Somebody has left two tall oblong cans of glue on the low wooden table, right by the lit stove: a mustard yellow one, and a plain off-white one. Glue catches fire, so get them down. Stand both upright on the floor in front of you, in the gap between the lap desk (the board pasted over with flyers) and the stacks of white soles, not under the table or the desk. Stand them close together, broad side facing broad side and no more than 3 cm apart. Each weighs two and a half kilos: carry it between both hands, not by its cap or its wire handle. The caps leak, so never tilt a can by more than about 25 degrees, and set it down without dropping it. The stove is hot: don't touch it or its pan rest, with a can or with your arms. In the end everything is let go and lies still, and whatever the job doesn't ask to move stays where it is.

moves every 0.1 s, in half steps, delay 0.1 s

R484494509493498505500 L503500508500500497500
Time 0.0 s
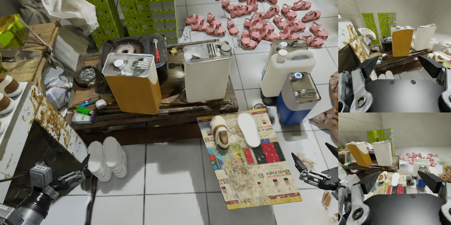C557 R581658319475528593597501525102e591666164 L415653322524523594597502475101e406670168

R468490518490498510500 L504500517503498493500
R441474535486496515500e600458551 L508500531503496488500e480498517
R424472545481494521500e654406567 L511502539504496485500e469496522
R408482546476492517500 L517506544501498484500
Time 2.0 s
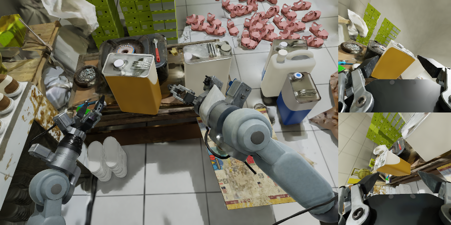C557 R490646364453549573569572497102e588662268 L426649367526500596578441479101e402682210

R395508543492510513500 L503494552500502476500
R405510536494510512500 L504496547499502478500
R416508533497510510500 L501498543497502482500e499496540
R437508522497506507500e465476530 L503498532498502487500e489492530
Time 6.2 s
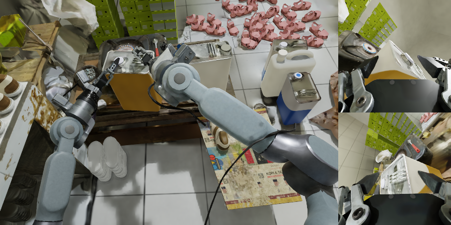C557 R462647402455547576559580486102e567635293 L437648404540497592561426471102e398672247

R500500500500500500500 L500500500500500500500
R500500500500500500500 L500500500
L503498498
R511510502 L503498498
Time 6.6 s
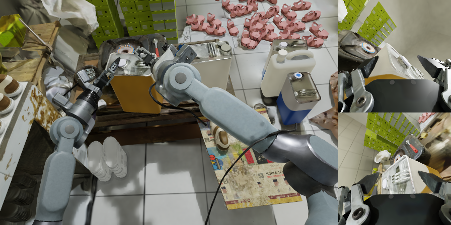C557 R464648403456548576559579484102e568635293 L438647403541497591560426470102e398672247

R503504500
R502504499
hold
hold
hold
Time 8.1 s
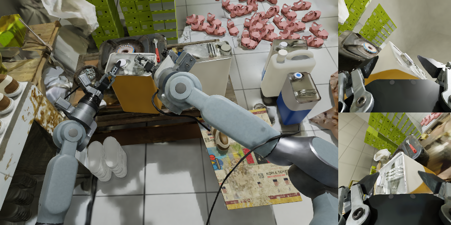C557 R464652401456546577564576491102e570636292 L438650403539495592562428470102e398673245

R478490493502496503500 L524500495501504502500
R473488490502494503500 L534500493502506499500
R460480485503492505500 L548494488502510499500
R449472480503490508500 L563488485503514498500
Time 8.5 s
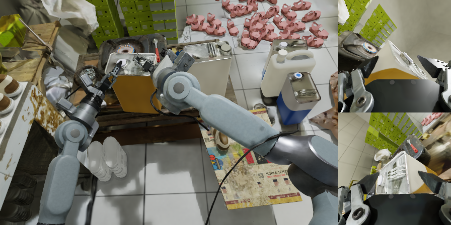C557 R463651401456546577564576492102e570635293 L439650403538495592563428470102e399673245

R437464476506488508500 L575480481505516497500
R426456472506486508500e483482510 L587474477505518497500
R422450470507484510500e481480511 L590468475507520495500
R417444466508482511500 L595462474508522494500
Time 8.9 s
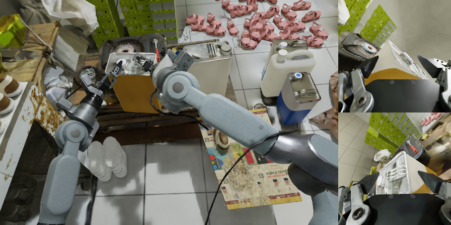C557 R463651401456546577564576491102e570634293 L439650403538495592563428470102e399674245

R417438466508482511500 L595456474508522494500
R416434464508482511500 L595452474508522494500
R416430464509482513500 L593446473510522493500
R416426464509482513500 L592442474510520493500
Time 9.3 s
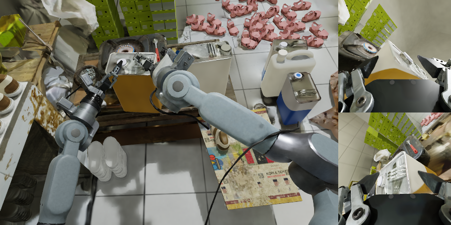C557 R463651402456546577564576491102e570633293 L439650403538496592563429471102e399673246

R416420464509482513500e485470513 L592436474510520493500
R417416463509482513500e485466513 L593432473510522493500
R417414466513482511500 L592430471511522492500
R416414464511482512500 L591430472511522492500
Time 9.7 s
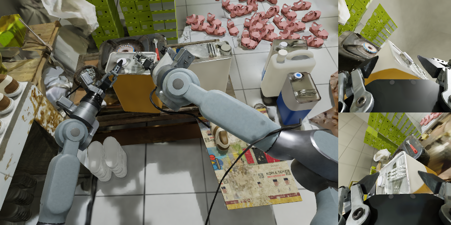C557 R463650402456547577564576490102e571630294 L439649403538497592564428472102e399673246

R414418463511482512500 L590432471511522492500
R413420461511482512500 L590434471513522494500
R413424461511482512500 L586436473513520494500
R414426463511482512500 L583436472510520493500
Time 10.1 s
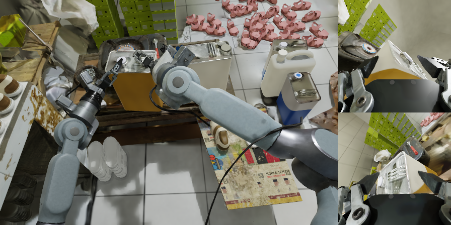C557 R464648402457547577565576490102e571629294 L439648403538497592563428471102e399673246

R420428464509484513500e487474509 L577438474510518493500
R425430467511484512500e490474510 L569438476513518494500
R429432469511484509500 L564438476513516494500
R433434472510486510500 L559438480513516494500
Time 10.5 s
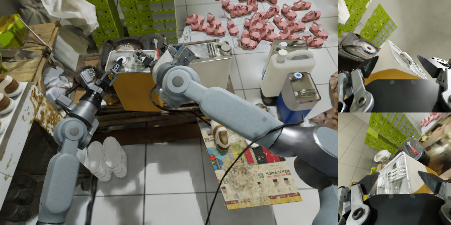C557 R464648402457547577564576490102e571627295 L439648403538497592564428472102e399673246

R433436472510486510500 L559440480513516494500
R433438472510486510500 L561442479513516494500
R433438472510486510500 L561442479513516494500
R433438472510486510500 L561442479511516495500
R433438472510486510500 L561444479511516495500
R433438472510486510500 L562444480513516494500
R433438472510486510500 L562442480513516494500
R433440472510486510500 L562444480513516494500
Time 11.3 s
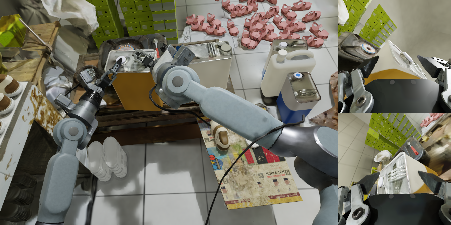C557 R464647402457546577564576490102e572627295 L439647403538497592563428471102e399673246

R433440472509484509500 L560446481511514495500
R433440472509484509500 L560446481511514495500
R433438472510486510500 L560446481511514495500
R434438473510486510500 L562446480511516495500
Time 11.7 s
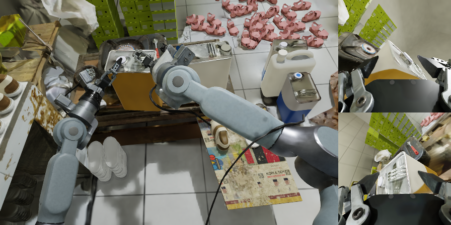C557 R463648402457547577564576490102e572627295 L439647403538497592563428471102e399673246

R434438473510486510500 L562446480511516495500
R434440473510486510500 L562446480511516495500
R434440473510486510500 L562444480511516495500
R433438472510486510500 L564444479511516495500
R432438470510486510500 L564444476511516495500
R428436465510484510500 L569442473513516494500
R425434460510482510500 L576440468513518494500
R422432452510480510500 L580440460513518494500
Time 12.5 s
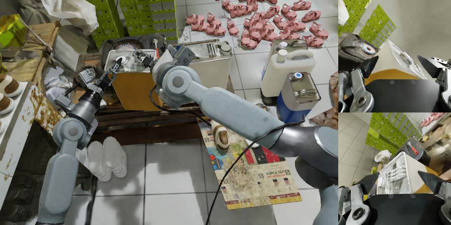C557 R464647402457546577564576490102e572627295 L439647403538496592563428471102e399673246

R419430445510480510500 L585438454511518495500
R419428438511478512500 L586436448511518492500
R418426436509478513500 L588434445511518492500
R418428430509478513500e502486503 L587436440513516494500
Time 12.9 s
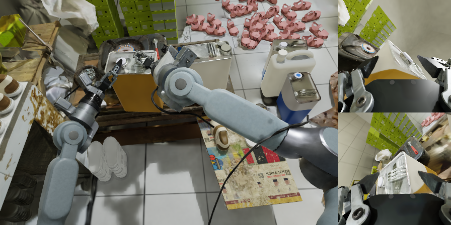C557 R464646399456546577565576492102e575626294 L440645399537496593564428472102e398674243

R419430425509476513500e506486501 L587436436513516494500
R421430421511474512500 L588438430513516494500
R420428419511474512500 L587436428513516494500
R422430415510476510500 L585438427510516493500
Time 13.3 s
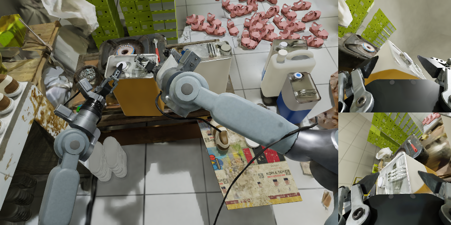C557 R466645393453546575564576494102e580626292 L441644392534496594565429473102e398676237

R424434414508476511500 L586442424510516493500
R424434414509474513500 L585442422513514494500
R424434414509472513500 L585442422513514494500
R426436413508472511500 L586444424511512495500
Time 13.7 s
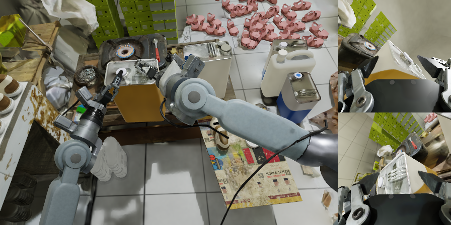C557 R467644385450546573565576497102e585626290 L442643383530496595565428476102e398678230

R426436413508474511500 L584444425511512495500e520518466
R427438412509474513500e502514496 L581446425511512495500
R429442411508472514500e503518493 L580448426511512495500
R430444412506472513500 L578450427511512492500
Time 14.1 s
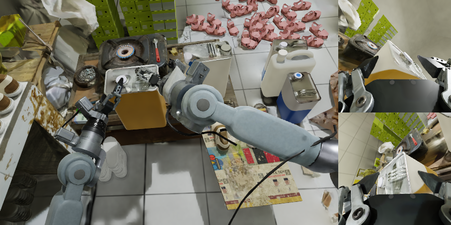C557 R467643377446546571565576500102e589627288 L443643374524497597567429481102e400681222

R430442412508474511500 L577450428511512492500
R431446414508474511500 L575452429511512495500
R431448414506474513500 L574454432511512495500
R432452418506474513500 L572458439511512495500
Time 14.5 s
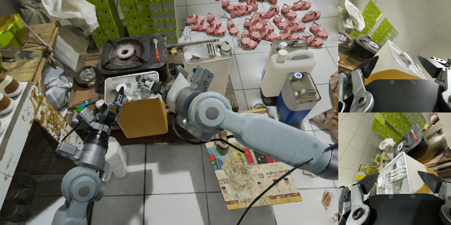C557 R468643370443546568565576503102e593629285 L444643365519496598568428484102e401682213

R431454421506474513500 L568462444509510496500
R431460424506474513500e495518496 L566468448509510496500
R432464428506474513500e495520496 L567474452508510494500e524510471
R431470434506474513500 L566480458508510494500e526510474
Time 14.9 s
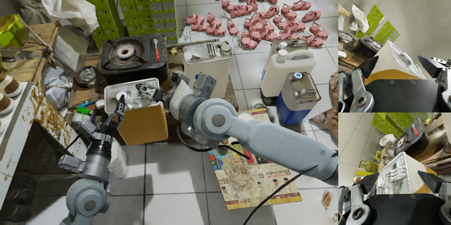C557 R468645364439547564565576506102e596631283 L444645359514496599569428488102e404683206

R430470437506474513500 L564482462508510494500
R428474441506476513500 L564488469509510496500
R428480443505476514500 L562494473509510496500
R426484445505474514500 L561500479508510494500
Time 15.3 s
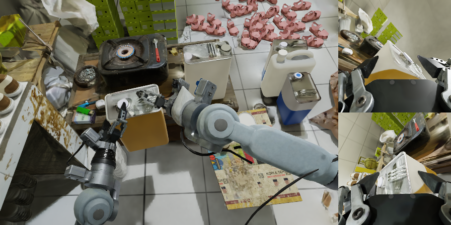C557 R468650361436547561565576510102e598633281 L444649355508496600569428492102e407684201

R426490447505476514500 L562506483508512494500
R427494449505478514500 L564510486509514496500
R425494450503476515500 L562512488508514497500
R424498449503476515500e479534498 L563516489508514497500
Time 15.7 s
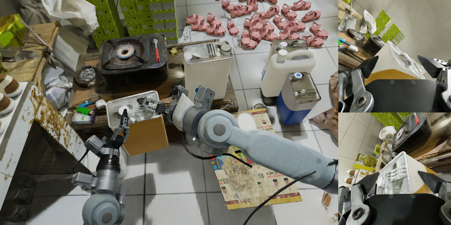C557 R466658361434547559564576512102e598637279 L443658354504496600569428494102e410684196

R424500449503478515500e478538496 L563518489509514496500
R421500448503480515500 L562522490509514496500
R418498448504480517500 L560522491508514497500
R416498447504480517500 L561522493508514497500e521506492
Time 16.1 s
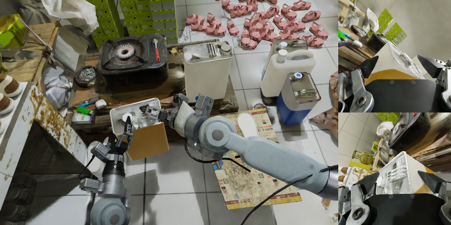C557 R466670361433547557564575514102e598642276 L443668354503496600569428495102e412685193

R416498447503480518500 L564522494508516497500e523508494
R416496447503480518500 L564522494508516497500
R413494447503480518500 L565520495510516497500
R411492448503480518500e466540497 L566520497510516497500
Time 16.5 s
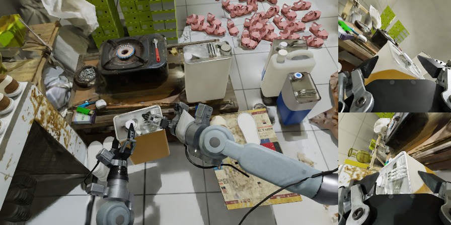C557 R466681361432547556564575514102e597646274 L443680353502497600569428496102e415685191

R412494449503482518500e465542496 L569522497509516499500
R411492451504482519500 L569520497509518499500
R411490451504482519500 L570518499509518496500
R410490453504482519500 L572518501509518496500
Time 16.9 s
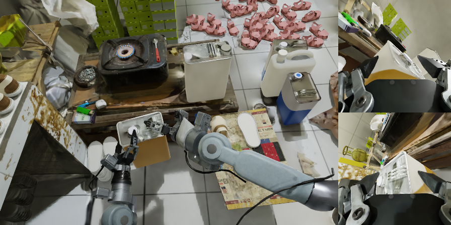C557 R465693361432547556564575514102e595652272 L442691353502497600570428496102e416686191

R409490455503482518500 L576518503510516497500
R407488456504482519500 L575514505510516497500
R407486456504482519500e462534498 L576512507510518497500e500506527
R406486454502482520500e460536496 L578508506510518497500e495506528
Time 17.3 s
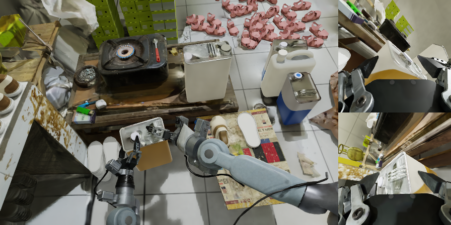C557 R465704361432547556564575515102e593656270 L442704354502497600569428497102e418687192

R403486454502482520500 L578506506512520499500
R403482454504482519500 L579502508513520498500
R401478455504482519500 L577498509513518498500
R401474455502482520500 L580494509512516496500
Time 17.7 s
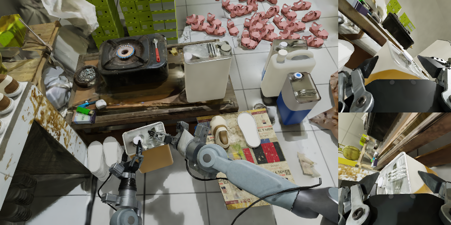C557 R465714362432547557564575515102e589660269 L442714354503497600569428496102e418687195

R399472454502482520500 L580490509512518496500
R397468455504482519500 L581484511512518496500e502506530
R397462455504482519500 L581480511513518498500e502506530
R397458455502482520500e461524501 L584474511514520500500
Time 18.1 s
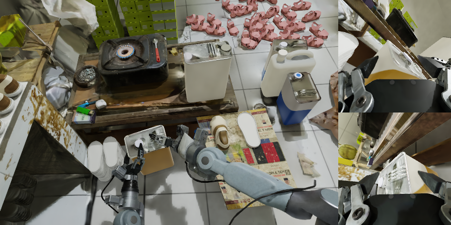C557 R465722363432547556564575515102e587663268 L442722355502497600569427497102e419689198

R396456454502482520500e462524498 L584470511513520498500
R395450452503482522500 L584466511513518498500
R395446452503480522500 L584462511515518497500
R395442452502480520500 L584456511515518497500
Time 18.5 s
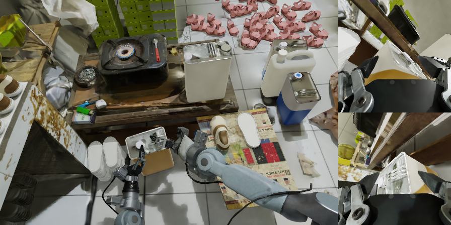C557 R465727363432546557564576515102e585665267 L442727355503497600569428496102e420689201

R394440451502482520500 L586454510513518498500
R395438452504482519500 L583450510513518498500
R398436453504482519500 L581448511515518497500
R405440457504484519500 L576454510513516498500
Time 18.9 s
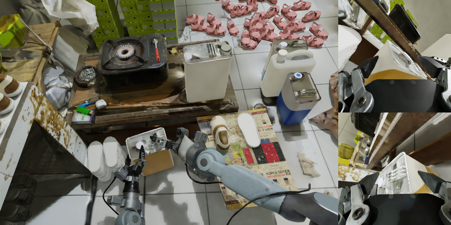C557 R465729364432547556564576515102e584666267 L442728355502497600570428496102e420689201

R412446459503484518500 L569460510512514496500
R421458461502486516500 L559470507510514497500
R429470462499486513500 L551480506506512498500e500502510
R425466460499486513500 L548478505506510498500
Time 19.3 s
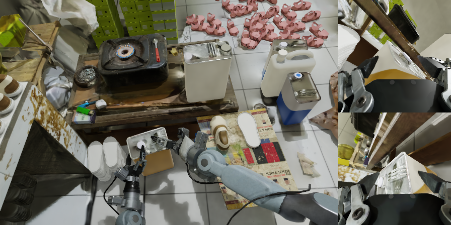C557 R465729364432546557564576515102e584666267 L443728356503495600569428494102e421690202

R425460460500486514500 L548478505506510498500
R425460460502486513500 L548478505506510498500
R425460460502486513500 L550478504504512499500
R425460460499486513500 L550478504504512499500
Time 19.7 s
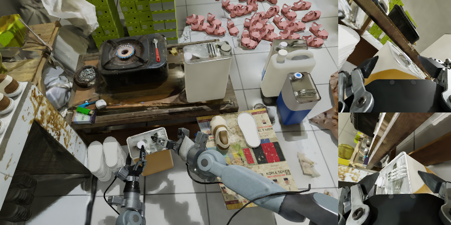C557 R465730364432546557564576515102e584666267 L442728356503495600569428494102e421690202

R425460460499486513500 L550478504506512498500
R425460460499486513500 L550478504506510498500
R425462460499486513500 L550478504506510498500
R425462460499486513500 L550478504504510499500
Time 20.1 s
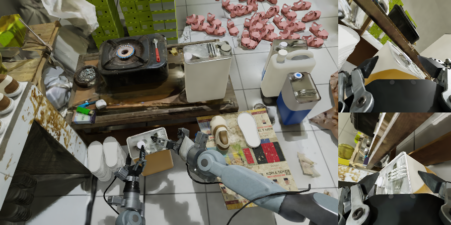C557 R465730364432546557564576515102e584666267 L442728356503495600569428494102e420690203

R426460462499486513500 L550478504504510499500
R453476475500488510500 L537490503503504498500
R477492489499488506500 L521500502502498499500
R491496494500490503500 L507502503500496500500
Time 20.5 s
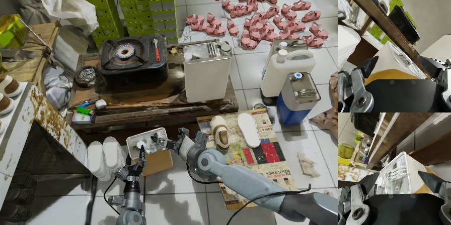C557 R465730364430546555563576516102e584666267 L442728356501495600569428495102e421690202

R504498502500496500500 L491502501498498501500
R515486504 L480490497
R526474506 L473476493
R523444505e529490489 L473450490
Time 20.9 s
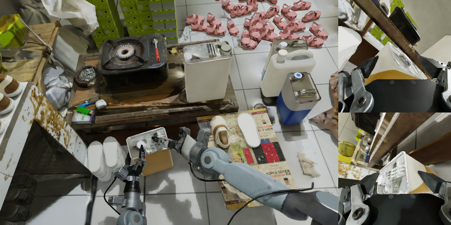C557 R467729364429546553562576517102e586665267 L441727355500495600569428497102e421689201

R511422502e529490489 L484428492
R498396494 L495400493e482486464
R496384491 L501382492e483486463
R491370494 L503374493
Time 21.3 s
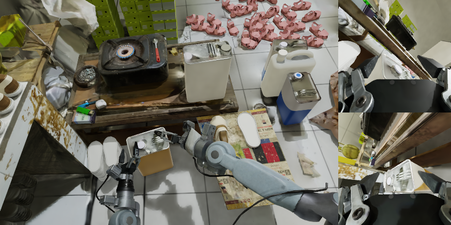C557 R471715363430547553563576516102e592662265 L438713353500497600570428498102e416687195

R489370495e514486502 L502374496
R489374495e508490504 L503374498
R490372497 L504374499
R508378501501500502500 L520378503506500501500e502502503
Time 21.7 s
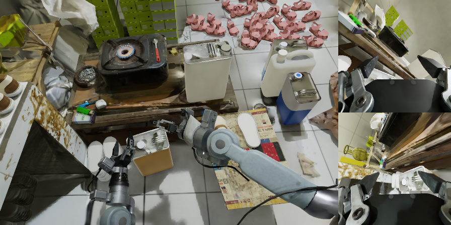C557 R470691362429547553563576516102e596658266 L439690353499497600569428498102e412684191

R523378505 L531380505507502500500e514510512
R554396511503504500500e530480491 L557396511510504500500
R574410511503508500500e538484481 L574408514514504502500
R593432513500510503500 L596436518513506501500
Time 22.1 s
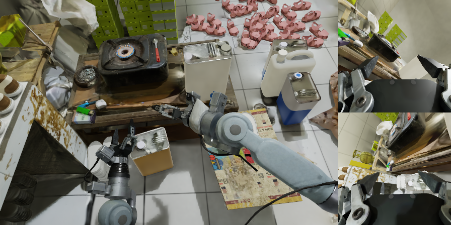C557 R478670364431546555563576515102e601652267 L447669354501492600570429494102e414686194

R597446512500508503500 L602448518514506502500
R605458516501508502500 L604462519516506501500
R606464515500508500500 L604474519513506501500
R606470515500510500500 L607480522511508502500e524512564
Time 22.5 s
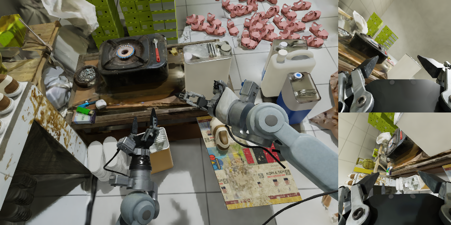C557 R499660366434546559563577510102e611647260 L467658357505481598571431484102e423690204

R606472518500510500500e541478458 L603480525513506501500e517508572
R605476523498508501500 L604482532512508503500
R606474532500510503500 L606486538507508503500
R605476548500512503500 L596482552504510502500
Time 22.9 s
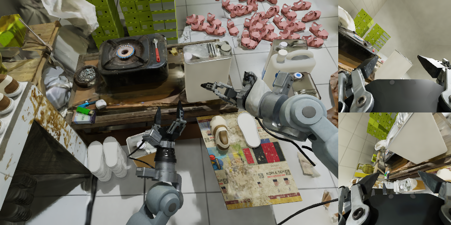C557 R520655370437546563563577506102e619641252 L488654362509473596571434475102e429692217

R598478558498510501500 L591482563498510501500e514488606
R574482570500508500500 L564486572491510501500e493480611
R555480577501506502500 L547486577488512504500
R521488561e485482538 L518492566488506504500
